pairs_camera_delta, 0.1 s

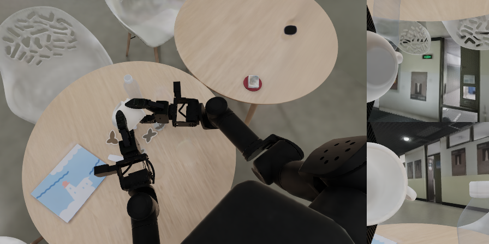R -216 -39 802, -100 -3 5, 3 42 91, 88. L -222 -32 800, -30 -86 41, -4 -41 -91, 80. Camera 950, 0 -38 -92

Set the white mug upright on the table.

R: position x=+0 y=-1 z=+1 rotation rx=+0.0 ry=+0.2 rz=+0.0 grip=-18 | L: rotation rx=+0.0 ry=+0.2 rz=+0.5 grip=+15
